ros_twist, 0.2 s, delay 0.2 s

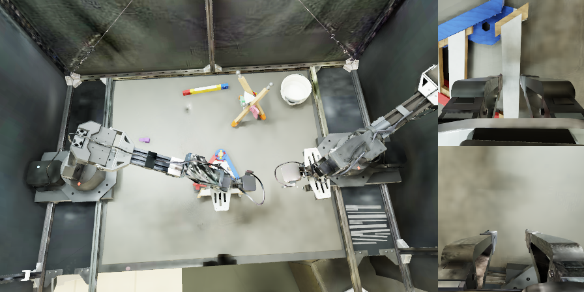R -94 -275 126, -2 17 -99, 100 9 0, 33. L -94 -2 42, 2 -6 -100, -100 -2 -2, 19. Camera -283 1 1022, 34 -1 -94, -5 -100 -1

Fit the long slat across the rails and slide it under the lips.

right_twist: {linear: {x: 0.000, y: 0.000, z: 0.000}, angular: {x: 0.00, y: 0.00, z: 0.00}}
right_gripper: {position: 0.034}
left_twist: {linear: {x: 0.009, y: 0.012, z: -0.019}, angular: {x: 0.10, y: 0.00, z: -0.14}}
left_gripper: {position: 0.000}
